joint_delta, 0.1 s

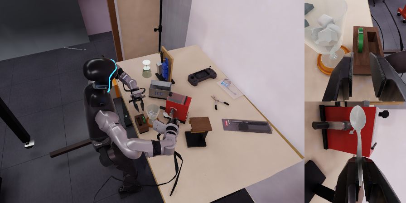R joints -65 -87 64 28 -11 -64 0, 321 -181 175, 50 75 -43, 25 35 91, 8. L joints -54 71 -69 -22 -53 0 -30, 200 4 90, -1 -91 -42, -100 1 1, 22. Camera 29 -636 965, 23 60 -77, 93 -36 0

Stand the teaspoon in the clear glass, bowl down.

R403546399460378461591492 L500500500500500500500499
